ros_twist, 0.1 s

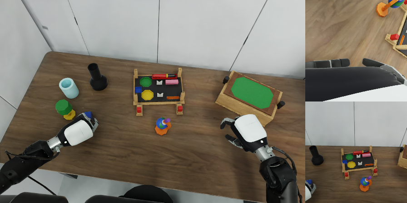R 350 -247 102, 9 48 -87, 76 54 38, 25, tips -55 131 169, -52 173 165, -39 119 98, -57 126 97, -77 128 95. L 351 312 36, 68 19 -71, 27 -96 0, 40, tips 58 124 171, 53 184 164, 41 124 102, 57 127 101, 77 129 98. Camera 37 -9 846, 48 6 -88, 13 -99 0

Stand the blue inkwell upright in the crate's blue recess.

right_twist: {linear: {x: -0.101, y: -0.073, z: -0.015}, angular: {x: -0.33, y: 0.15, z: 0.12}}
right_gripper: {position: 0.031}
right_thumb: {thumb_x: 0.000, thumb_y: 0.000, thumb_z: 0.000}
right_index: {index_x: 0.000, index_y: 0.000, index_z: 0.000}
right_middle: {middle_x: 0.000, middle_y: 0.000, middle_z: 0.000}
right_ring: {ring_x: 0.000, ring_y: 0.000, ring_z: 0.000}
right_little: {little_x: 0.000, little_y: 0.000, little_z: 0.000}
left_twist: {linear: {x: 0.006, y: 0.002, z: -0.028}, angular: {x: 0.03, y: 0.01, z: -0.08}}
left_gripper: {position: 0.048}
left_thumb: {thumb_x: 0.000, thumb_y: 0.000, thumb_z: 0.000}
left_index: {index_x: 0.000, index_y: 0.000, index_z: 0.000}
left_middle: {middle_x: 0.000, middle_y: 0.000, middle_z: 0.000}
left_ring: {ring_x: 0.000, ring_y: 0.000, ring_z: 0.000}
left_little: {little_x: 0.000, little_y: 0.000, little_z: 0.000}
